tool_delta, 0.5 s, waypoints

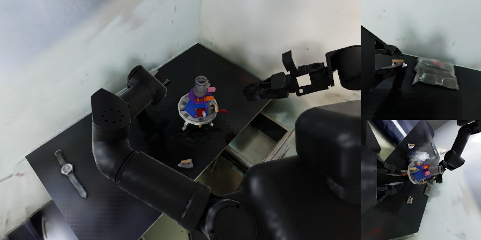R 266 586 517, -79 58 18, 22 -1 98, 21. L -225 724 627, -48 68 56, 62 71 -33, 27. Camera 767, 1 83 56, 100 -1 0

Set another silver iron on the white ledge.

R500500500500500500499 L500501503499500500473
